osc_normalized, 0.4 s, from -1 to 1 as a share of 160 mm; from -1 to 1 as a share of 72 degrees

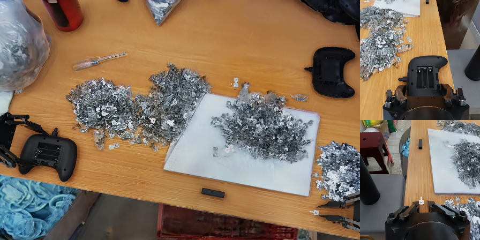R 343 -306 9, -1 71 -70, 100 2 1, 15. L 368 295 10, 1 -65 -76, -100 -1 0, 67. Camera 164 -43 1038, 30 5 -95, 18 -98 0

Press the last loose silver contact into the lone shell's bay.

[0.000, 0.000, 0.003, -0.002, 0.003, -0.004, 0.97, 0.000, 0.000, 0.000, 0.000, 0.000, 0.000, -0.36]
